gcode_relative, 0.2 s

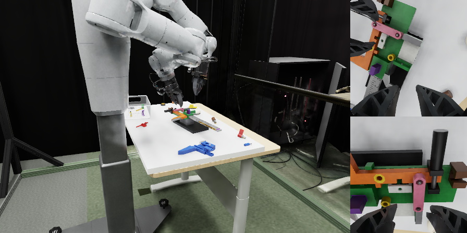R 350 191 106, 38 6 -92, -18 98 -1, 38. L 446 177 160, -22 -13 -97, 81 53 -26, 18. Camera -75 -883 422, 33 89 -32, 94 -35 0

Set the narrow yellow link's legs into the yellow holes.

T1 G91 G1 X-9.8 Y-12.4 Z11.5 A-1.6 B9.2 C-0.2 S39.8
T2 G91 G1 X-25.7 Y20.5 Z16.4 A3.6 B0.0 C12.9 S16.3
